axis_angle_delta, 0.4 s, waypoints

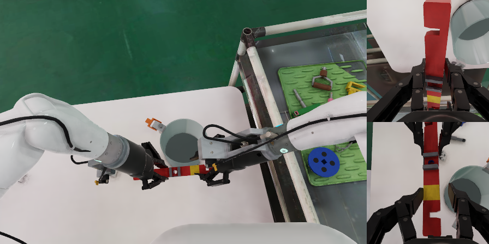R 439 -34 273, -2 63 -78, 100 8 4, 38. L 428 53 238, 4 -37 -93, 100 8 2, 27. Camera 235 -3 1037, 40 1 -92, 2 -100 0

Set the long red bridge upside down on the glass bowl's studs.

right position: 0.0 0.0 0.0; rotation: 0.13 -0.90 -0.42 0.1; gripper: 3.7
left position: 0.5 -1.1 0.9; rotation: -0.07 -0.99 0.11 0.4; gripper: 0.0
